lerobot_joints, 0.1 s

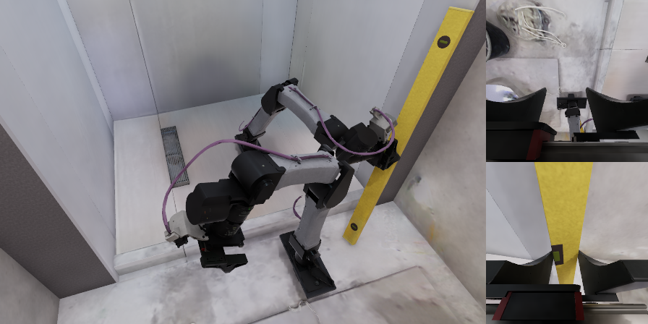R joints 107 120 111 -12 -77 -28, -306 161 364, -99 -9 -8, -10 98 14, 53. L joints 12 87 110 -87 5 10, 278 328 367, 45 0 -89, 1 -100 1, 87. Camera 329 666 1004, -21 -67 -71, -95 30 0
{"right_j1.pos": 107.1, "right_j2.pos": 119.9, "right_j3.pos": 111.2, "right_j4.pos": -11.8, "right_j5.pos": -77.0, "right_j6.pos": -28.2, "right_grip.pos": 60, "left_j1.pos": 12.2, "left_j2.pos": 86.5, "left_j3.pos": 109.8, "left_j4.pos": -87.1, "left_j5.pos": 5.5, "left_j6.pos": 9.8, "left_grip.pos": 100}

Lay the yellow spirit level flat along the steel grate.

{"right_j1.pos": 106.2, "right_j2.pos": 116.2, "right_j3.pos": 106.3, "right_j4.pos": -1.6, "right_j5.pos": -72.8, "right_j6.pos": -19.4, "right_grip.pos": 30, "left_j1.pos": 12.2, "left_j2.pos": 86.5, "left_j3.pos": 109.8, "left_j4.pos": -87.1, "left_j5.pos": 5.5, "left_j6.pos": 9.8, "left_grip.pos": 100}
